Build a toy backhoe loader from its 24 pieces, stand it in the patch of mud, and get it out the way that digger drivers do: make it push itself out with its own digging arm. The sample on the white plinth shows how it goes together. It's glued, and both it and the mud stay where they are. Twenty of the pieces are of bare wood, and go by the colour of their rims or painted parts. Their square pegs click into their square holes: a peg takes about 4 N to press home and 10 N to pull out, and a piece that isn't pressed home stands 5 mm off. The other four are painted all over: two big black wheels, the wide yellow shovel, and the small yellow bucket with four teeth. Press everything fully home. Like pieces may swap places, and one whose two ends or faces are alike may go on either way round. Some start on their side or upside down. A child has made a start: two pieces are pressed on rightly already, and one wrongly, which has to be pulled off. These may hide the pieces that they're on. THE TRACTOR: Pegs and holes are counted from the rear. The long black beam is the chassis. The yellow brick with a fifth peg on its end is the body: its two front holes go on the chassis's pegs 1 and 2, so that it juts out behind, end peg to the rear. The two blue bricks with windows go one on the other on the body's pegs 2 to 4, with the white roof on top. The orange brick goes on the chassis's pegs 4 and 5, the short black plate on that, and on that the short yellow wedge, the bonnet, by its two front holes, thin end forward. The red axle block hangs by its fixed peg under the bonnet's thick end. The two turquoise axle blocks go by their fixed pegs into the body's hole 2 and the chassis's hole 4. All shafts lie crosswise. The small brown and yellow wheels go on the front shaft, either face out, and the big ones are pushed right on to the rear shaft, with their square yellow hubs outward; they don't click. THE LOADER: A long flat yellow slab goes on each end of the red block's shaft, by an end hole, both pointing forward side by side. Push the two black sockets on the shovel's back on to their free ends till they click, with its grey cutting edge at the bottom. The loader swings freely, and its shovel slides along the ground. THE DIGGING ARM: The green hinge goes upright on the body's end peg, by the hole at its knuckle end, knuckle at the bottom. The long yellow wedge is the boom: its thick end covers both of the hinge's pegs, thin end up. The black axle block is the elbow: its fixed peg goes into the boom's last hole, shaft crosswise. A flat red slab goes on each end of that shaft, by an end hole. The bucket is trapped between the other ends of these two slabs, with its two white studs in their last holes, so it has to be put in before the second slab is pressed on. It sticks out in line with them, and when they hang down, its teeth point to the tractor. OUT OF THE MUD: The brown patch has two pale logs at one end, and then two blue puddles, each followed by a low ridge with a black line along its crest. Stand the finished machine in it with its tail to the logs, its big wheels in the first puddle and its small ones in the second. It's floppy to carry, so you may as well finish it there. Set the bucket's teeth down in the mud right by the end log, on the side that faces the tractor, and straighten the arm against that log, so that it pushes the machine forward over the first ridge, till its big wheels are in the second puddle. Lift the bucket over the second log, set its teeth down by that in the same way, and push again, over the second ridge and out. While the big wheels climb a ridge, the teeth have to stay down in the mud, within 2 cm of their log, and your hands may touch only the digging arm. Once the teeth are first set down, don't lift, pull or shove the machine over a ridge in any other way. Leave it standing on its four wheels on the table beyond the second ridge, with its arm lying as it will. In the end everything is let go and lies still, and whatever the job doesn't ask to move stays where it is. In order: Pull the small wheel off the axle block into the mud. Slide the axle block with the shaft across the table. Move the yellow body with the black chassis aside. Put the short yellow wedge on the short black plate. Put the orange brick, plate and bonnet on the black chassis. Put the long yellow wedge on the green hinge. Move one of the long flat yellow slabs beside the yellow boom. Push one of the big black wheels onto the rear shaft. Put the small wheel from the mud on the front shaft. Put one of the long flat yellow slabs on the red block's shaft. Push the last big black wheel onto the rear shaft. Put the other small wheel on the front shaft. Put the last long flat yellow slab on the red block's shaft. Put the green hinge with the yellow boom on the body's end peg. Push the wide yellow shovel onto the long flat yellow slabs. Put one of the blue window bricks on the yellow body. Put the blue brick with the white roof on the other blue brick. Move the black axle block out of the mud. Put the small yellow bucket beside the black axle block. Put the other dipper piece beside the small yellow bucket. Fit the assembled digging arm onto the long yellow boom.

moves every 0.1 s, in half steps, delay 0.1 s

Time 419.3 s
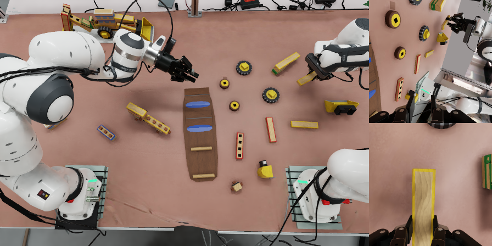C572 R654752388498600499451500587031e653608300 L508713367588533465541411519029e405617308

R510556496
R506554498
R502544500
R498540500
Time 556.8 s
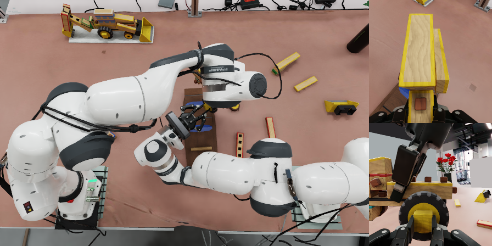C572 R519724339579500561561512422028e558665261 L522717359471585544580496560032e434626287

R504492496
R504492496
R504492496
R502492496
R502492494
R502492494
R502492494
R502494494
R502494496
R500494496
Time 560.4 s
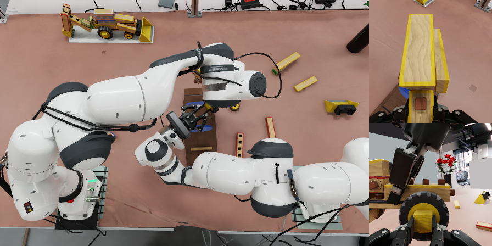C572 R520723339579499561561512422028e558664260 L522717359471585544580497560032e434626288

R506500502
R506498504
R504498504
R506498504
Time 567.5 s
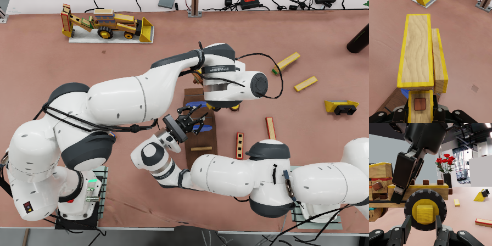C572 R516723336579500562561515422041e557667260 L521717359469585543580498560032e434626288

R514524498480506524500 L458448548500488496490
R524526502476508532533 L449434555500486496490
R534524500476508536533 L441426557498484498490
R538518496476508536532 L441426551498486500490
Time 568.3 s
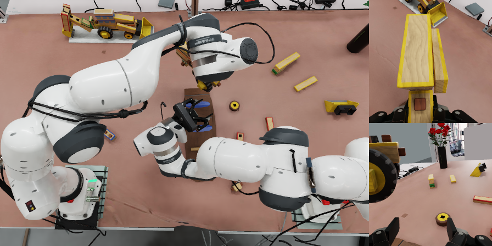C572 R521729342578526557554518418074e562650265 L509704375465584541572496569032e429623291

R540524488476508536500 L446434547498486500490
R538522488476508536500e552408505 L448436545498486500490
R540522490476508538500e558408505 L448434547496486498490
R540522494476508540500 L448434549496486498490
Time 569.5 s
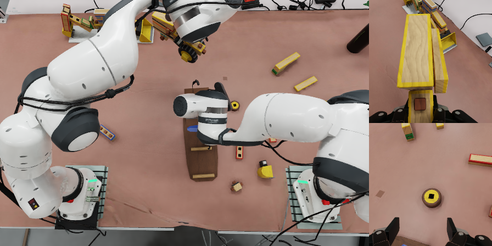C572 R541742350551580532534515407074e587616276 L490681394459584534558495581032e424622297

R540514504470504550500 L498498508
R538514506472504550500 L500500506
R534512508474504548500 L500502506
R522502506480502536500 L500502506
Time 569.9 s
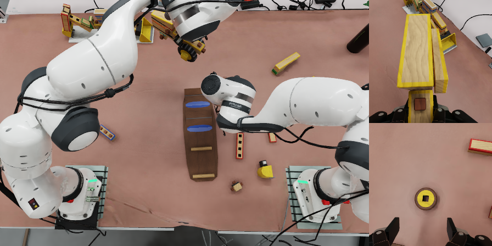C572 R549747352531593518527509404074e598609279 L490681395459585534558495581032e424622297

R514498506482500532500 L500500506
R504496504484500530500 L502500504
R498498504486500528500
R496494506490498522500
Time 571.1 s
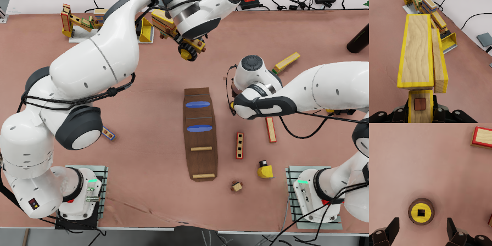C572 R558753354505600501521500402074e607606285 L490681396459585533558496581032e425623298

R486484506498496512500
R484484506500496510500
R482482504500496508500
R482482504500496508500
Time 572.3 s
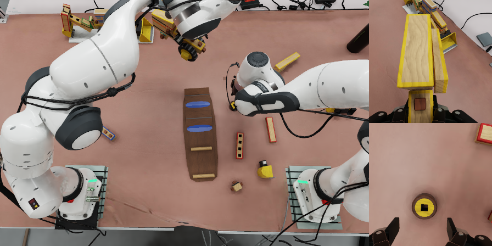C572 R556750355500600500523500403074e609605285 L490681395459585533558496581032e425623298

R500504500
R500504500
R500504500
R500504500
R500504500
R500504500
R500504502
R500504502
R500504502
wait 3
R498500504
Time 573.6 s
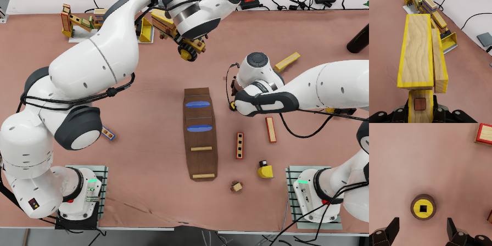C572 R557751355500600500523500403074e609605285 L490681395459585533558496581032e425623298

hold
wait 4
R500506500
R502514500500502500500
R502528502
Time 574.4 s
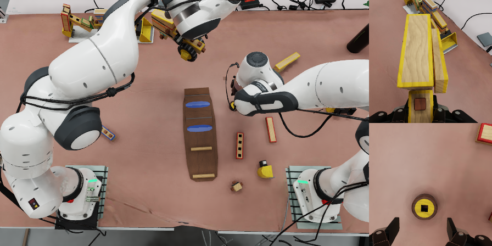C572 R556751355500600500522500403074e608606285 L490681395459585533558497581032e425623298

R502542504500504500500
R498550506
R498550510
R496544510
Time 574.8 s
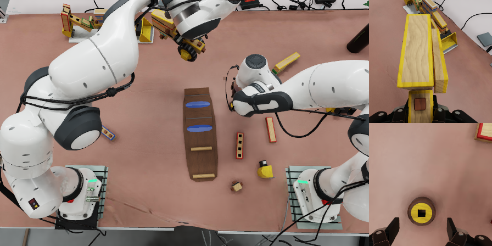C572 R557755355501600498520498402074e606607287 L490681395459585533558497581032e425623298

R496536510
R496526508
R496522506
R496514506
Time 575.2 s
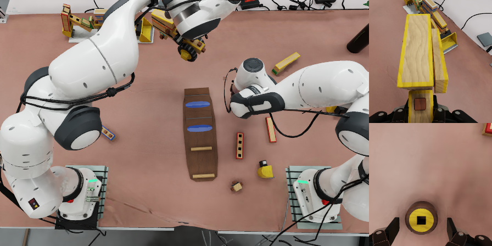C572 R557762355501600498520498402074e602611290 L490681395459585533558497581032e425623298

R496512506
R496512506
R496512506
R496512506
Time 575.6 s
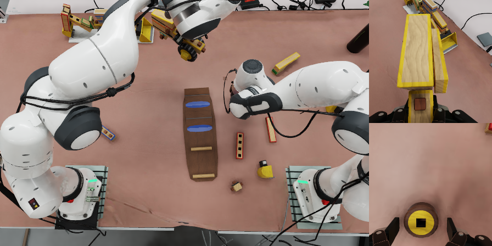C572 R557764355501600498520498402074e601612291 L490681395459585533558497581032e425623298

R496508506
R496504506
R496502506
R498500506
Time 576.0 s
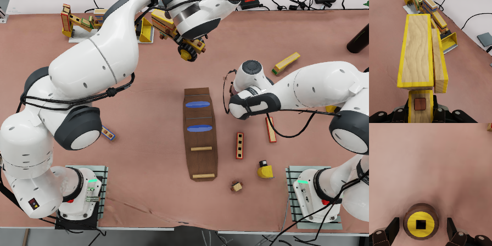C572 R557765355501600498520498402074e601612291 L490681395459585533558496581032e425623298

hold
hold
hold
R502500496
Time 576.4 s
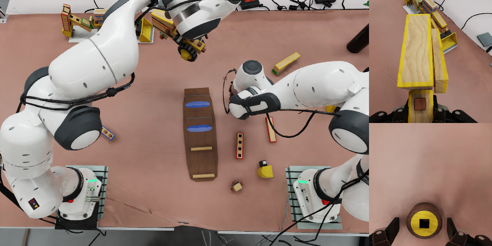C572 R556765356500600499520499402074e600613292 L490681395459585533558496581032e425623298

R502500496
R502500496
R502500496
hold
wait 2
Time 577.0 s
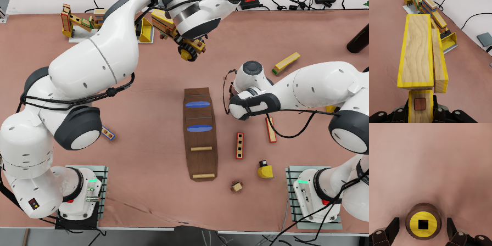C572 R557765356500600500521500402074e600613292 L490681395459585533558496581032e425623298

hold
R500496498
R500494498
R500494498500502500460
R500496498500502500460
R500496498500502500460
R500494498500502500460
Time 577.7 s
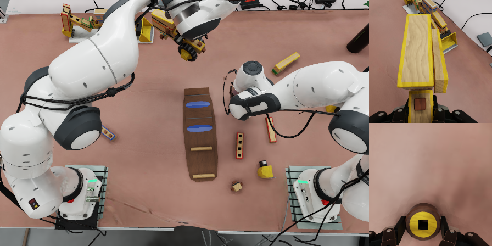C572 R557765356500600500521500402054e600613292 L490681395459585533558496581032e425623298

R500494498500502500460
R502496498500502500460
R502496498500502500460
R502494498
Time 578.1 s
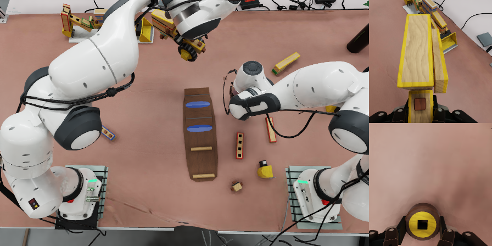C572 R557765356500600500520500402051e600613292 L490681395459585533558496581032e425623298

R500494498
R500496498
R502496498
hold
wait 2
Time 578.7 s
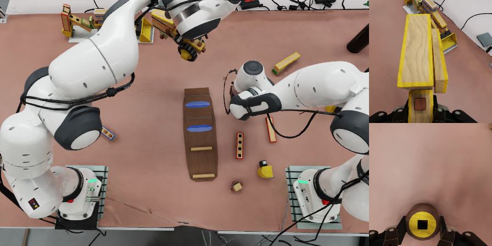C572 R557765356500600500520500402051e601612291 L490681395459585533558496581032e425623298

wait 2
R500484500
R498468500
R492450496500490492490
R486438490502482484490
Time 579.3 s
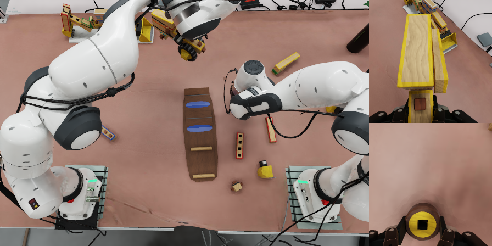C572 R557764356500600500519500402051e601612291 L490681395459585533558496581032e425623298

R476440488504474472490
R466448490504468466490
R460458494506464460490
R458468502506462458490
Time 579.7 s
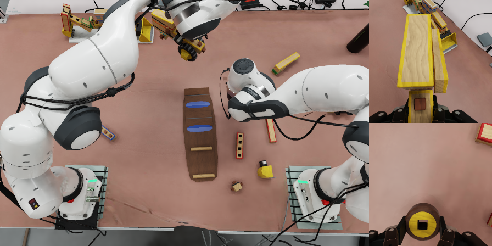C572 R553754352511599501531497405051e603608284 L490681395459585533558496581032e425623298

R460474508508460456490
R460480514510460456490
R460484520510460454490
R460486520510460454490
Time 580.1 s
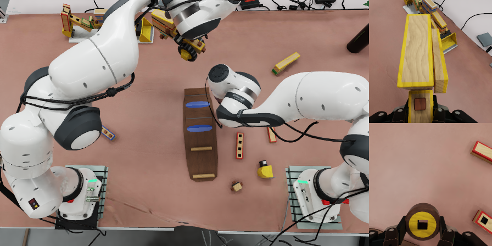C572 R548748348527596505546492412051e600609281 L490681395459585533558496581032e425623298

R456486522512460454490
R454486520510458454490
R452484518510458454490
R450484517508456454490
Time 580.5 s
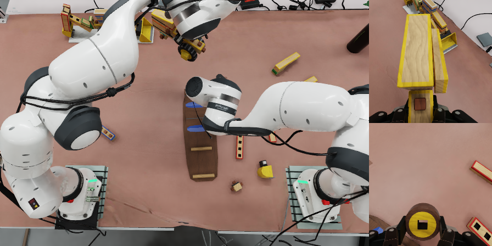C572 R542743346546587517561483422051e591613277 L490681395459585533558496581032e425623298

R448482517508456454490
R448482517508456454490
R448482517506456454490
R446482515506456454490
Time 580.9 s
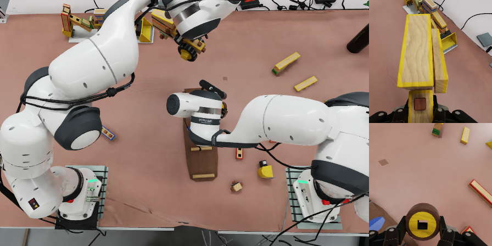C572 R537738344556578528569474433051e585618274 L490681395459585533558496581032e425623298

R446480515506456454490
R444480513508456452490
R444480511508456452490
R442480509508456452490
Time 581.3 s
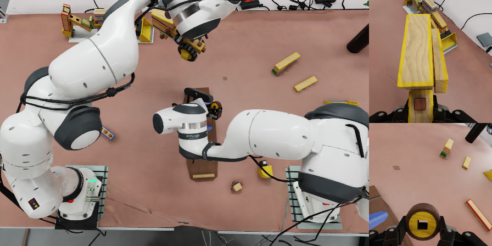C572 R530733342564563544575459448051e578624270 L490681395459585533558496581032e425623298

R442480509506456454490
R442480509506456454490
R442480509506458454490
R442478507508458452490
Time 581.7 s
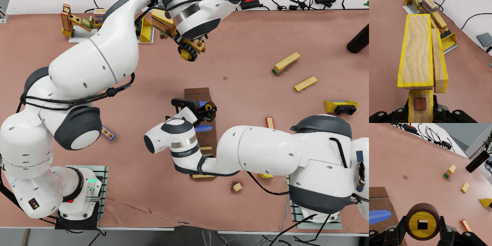C572 R524728340565548559575445463051e573629265 L490681395459585533558496581032e425623298

R442478505508458452490
R440480503508458452490
R440480501508458452490
R440478499508460452490
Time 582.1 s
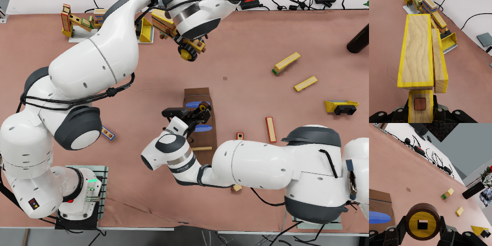C572 R518724339561535571569433474051e570632260 L490681395459585533558496581032e425623298

R440478499506460452490
R440478499506460454490
R442478497508458454490
R446478497508458452490
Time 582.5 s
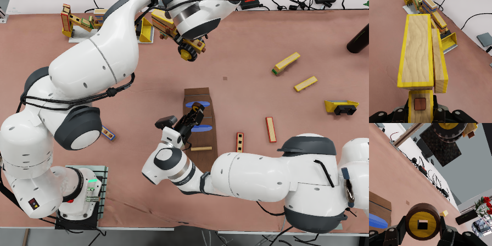C572 R510718337550520584557419485051e569635255 L490681395459585533558496581032e425623298

R448480493508458452490
R450480494506458452490
R448480491506458452490
R448480491504458452490
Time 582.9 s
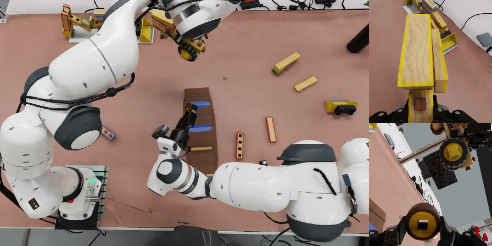C572 R503714335536507593541409491051e569634251 L490681395459585533558496581032e425623298

R452480494502458456490e518474498
R454480494502460458490e522468502
R462484502500466464490
R468488506500470468490
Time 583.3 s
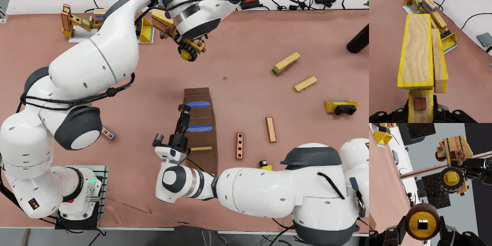C572 R496709333519498598524403493051e571632249 L490681395459585533558496581032e425623298

R476494516498478474490
R484500524498484480490
R488506526498488486490
R488508528500490490490
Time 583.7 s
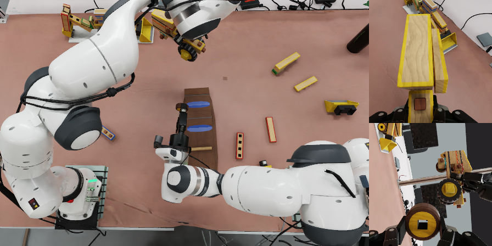C572 R494707334511496599516401495051e573629250 L490681395459585533558496581032e425623298

R488510522500492490490 L504506488500494500490
R486510516498492492490 L508514474500490500490
R484512512498492492490 L516526450498482500490
R484510510498492492490 L521536426498474500490
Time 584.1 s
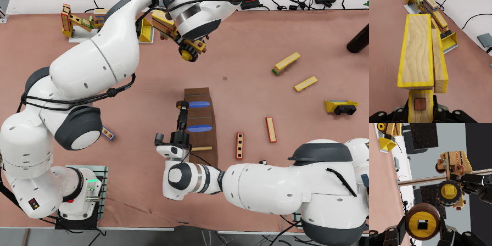C572 R494707336511496599515401494051e574628250 L491682394459585533556495583032e425623298

R484510510498492492490 L517530436496478500490
R484510510498492492490 L519532428494478500490
R488510508498494494490 L519536422492474500490
R494508506500496496490 L521538414492470498490
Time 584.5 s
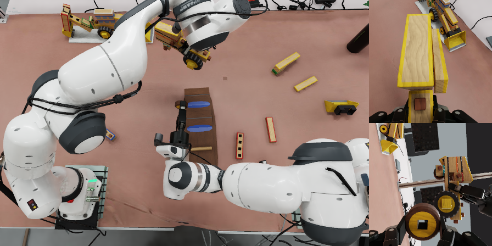C572 R493707337508496600513401495051e573628251 L494686386455584530548494588032e428625296

R496504500 L525542408492468498490
R498502498 L529542404492468498490
R498502496 L529542406492468498490
L529540406492468498490
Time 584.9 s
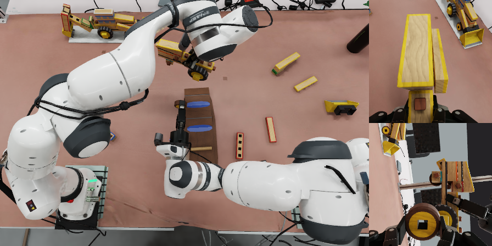C572 R492708338507496600512401495051e573628252 L497692376452584524536494593032e430627295

L525536412492470498490
L521532420492472498490
L515520442492480500490
L511514448492482500490
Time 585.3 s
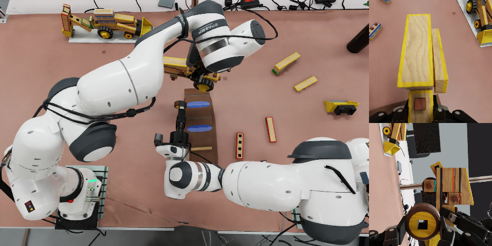C572 R492708337506496600512401496051e573628252 L501699364450585517522494597032e434629293

L510512452492484500490
L510512452492484498490
L508510454492486498490
L506506462490488500490
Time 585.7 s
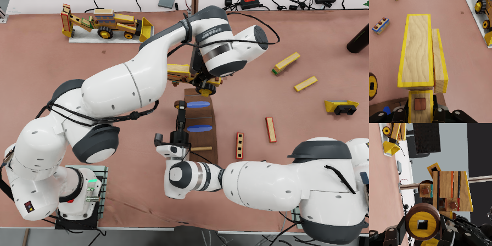C572 R492708337506496600512401496051e573628252 L503701360449585514517493598032e435631292

L502504464490490500490
L504504464490490500490
L506506462492490500490
L504504464492490500490
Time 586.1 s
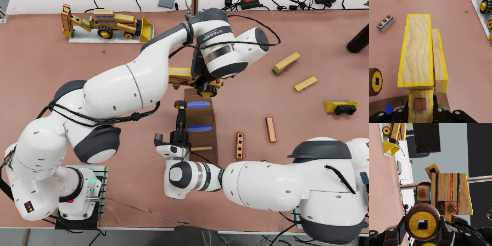C572 R492708337507496600512401496051e573628252 L504702358449585512514494599032e436631292

L504504464492490500490
L504504464490490500490
L502502468490492500490
L500500472490494500490
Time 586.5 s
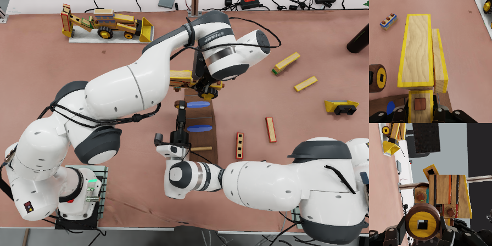C572 R492708338507496600512401495051e573628252 L504703355449585511511494599032e436632292

L500498476492494500490
L500498476492494500490
L500498476492494500490
L500498476492494500490
L500498482492496500490
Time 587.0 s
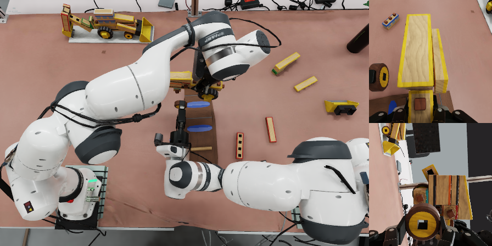C572 R492708338507496600512401495051e573628252 L505704354449585509510495599032e436632292

L500498490
hold
hold
hold
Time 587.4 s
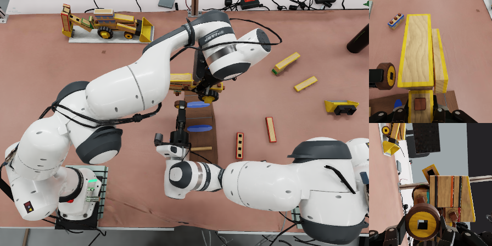C572 R492708338507496600512401495051e573628252 L505703352449586506508498600032e437633292

hold
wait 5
R496502506
R494504510500500498490
R488506520
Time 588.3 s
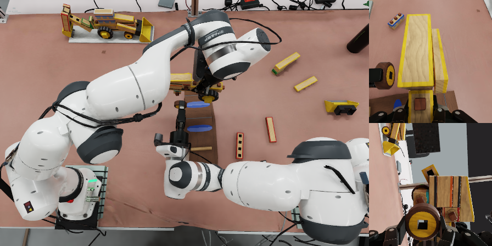C572 R492708338507496600512401495051e573629252 L505703352449586506508498600032e437633292

R484508528
R482508532498500496490
R482508530
R482508528496498496490
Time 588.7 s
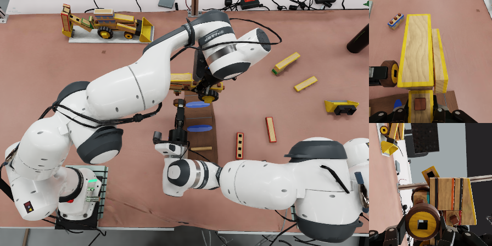C572 R491709340508495600512401494051e572630252 L505703352449586506508498600032e437633292

R482508526494498494490
R484508524494498494490
R488506522494498494490
R490506522496498496490
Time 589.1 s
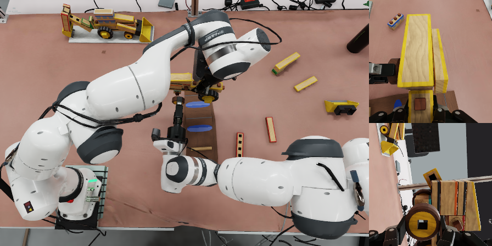C572 R490709343508495600512401494051e571632253 L505703352448585506508498600032e437633292

R490504520496496496490
R492504516496496496490
R492506514496498496490
R494506510496498496490
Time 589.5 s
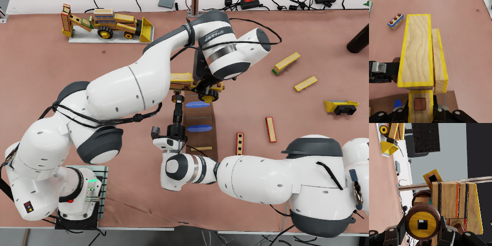C572 R490709344508495600512401494051e571632254 L505703352448585506508498600032e437633292

R492506508496498496490
R492506508496498496490
R492504508496498496490
R494504508
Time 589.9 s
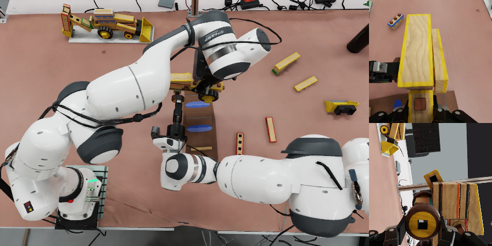C572 R489709345508496600511401495051e571632254 L505703352448585506508498600032e437633292

R496502506
R498500504
hold
hold
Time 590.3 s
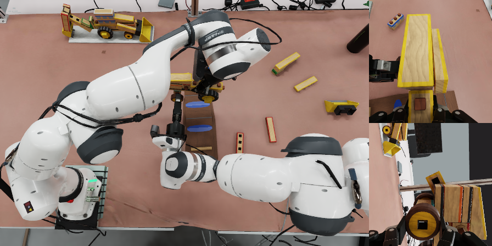C572 R489710346507497600510401496051e571632255 L505703352448585506508498600032e437633292

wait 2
R500498496500500502490
R500498492498500504490
R498496490
R500496486498498506490
R502498488498500506490
R504498490498500506490
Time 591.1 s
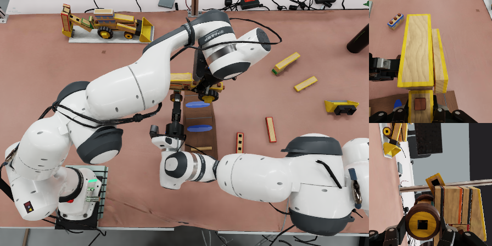C572 R488710346506497600510401496051e571632255 L505703352449586506508498600032e437633292

R506498494
R506498496
R506498496
R508498498
R508498498
R508498498
R508498498
R508498498
R508498498
R508498498
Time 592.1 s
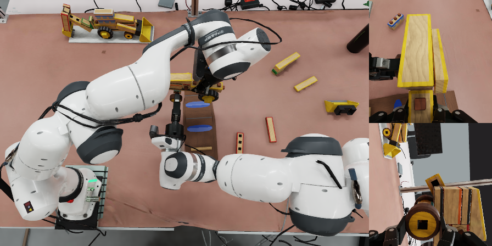C572 R487709345506497600512401496051e571632255 L505703352449586506508498600032e437633292

R508500498
R508502498
R508504498
R506504498
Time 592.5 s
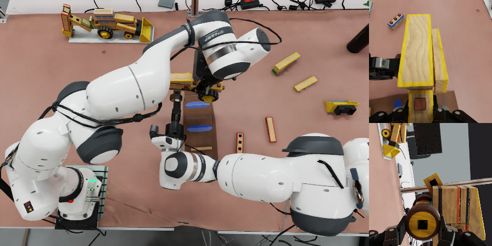C572 R488709345506498600513401497051e571631255 L504703352448585506508498600032e437633292

R504502498
hold
hold
hold
